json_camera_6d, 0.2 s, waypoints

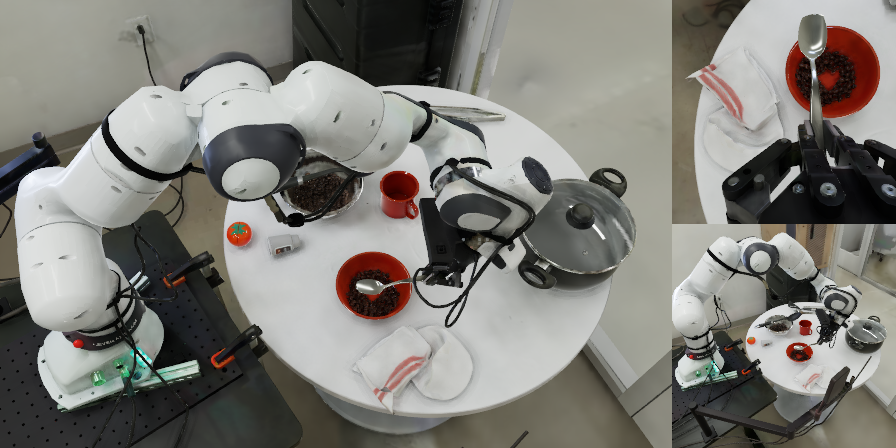R 183 102 1259, -39 52 76, -7 -84 54, 15. Camera 1272, 0 -55 -83
{"arm": {"position": [0.183, 0.102, 1.259], "rotation": [-0.917, -0.160, -0.365, -0.070, -0.837, 0.543], "gripper": 0.015}}

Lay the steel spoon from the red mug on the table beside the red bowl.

{"arm": {"position": [0.200, 0.135, 1.266], "rotation": [-0.847, -0.017, -0.531, -0.311, -0.794, 0.522], "gripper": 0.000}}
